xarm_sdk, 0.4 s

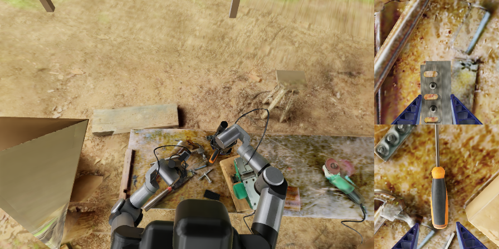R 488 -147 100, 13 5 -99, -48 -87 -11, 44. L 383 55 70, 32 -26 -91, -61 -79 1, 35. Camera 73 20 1327, 43 1 -91, 4 -100 1
right.set_servo_cartesian([487.8, -147.1, 100.3, -173.9, -5.1, -29.2])
right.set_gripper_position(359)
left.set_servo_cartesian([382.7, 55.0, 70.0, 179.3, -24.5, -37.2])
left.set_gripper_position(286)

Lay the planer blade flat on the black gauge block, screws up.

right.set_servo_cartesian([487.8, -147.1, 100.2, -173.9, -5.1, -29.2])
right.set_gripper_position(365)
left.set_servo_cartesian([355.2, 20.3, 79.7, 179.7, -24.9, -54.2])
left.set_gripper_position(0)
